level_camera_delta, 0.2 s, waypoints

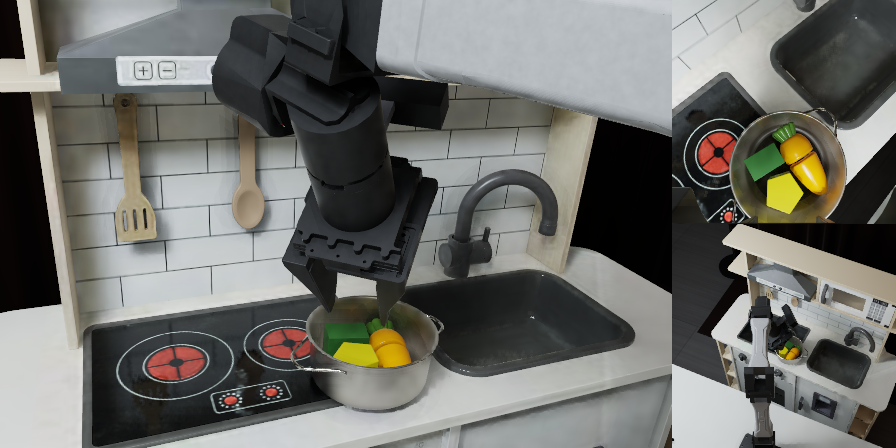R 28 252 430, 21 82 53, 93 0 -37, 45. Camera 417, 2 39 92, 100 -5 0

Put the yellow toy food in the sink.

R501506500499500497500
